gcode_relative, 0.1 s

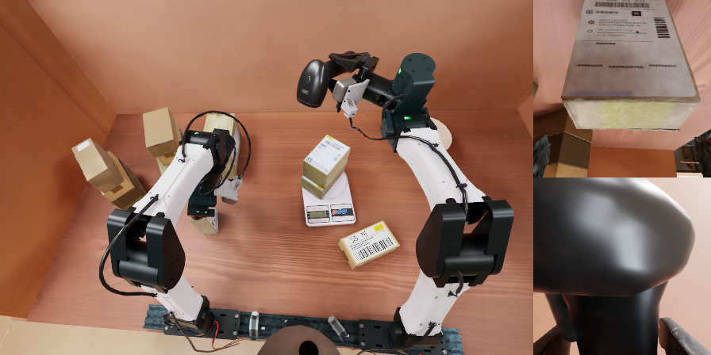R 532 -66 392, 54 84 7, 20 -20 96, 55. L 291 283 155, -11 46 -88, -98 -19 3, 91. Camera -3 3 822, 49 12 -86, 7 -99 -9

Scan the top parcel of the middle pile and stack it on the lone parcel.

T1 G91 G1 X0.0 Y0.0 Z0.0 A0.0 B0.0 C0.0 S15.3
T2 G91 G1 X-0.9 Y1.3 Z-3.3 A-0.2 B-0.5 C0.2 S91.6
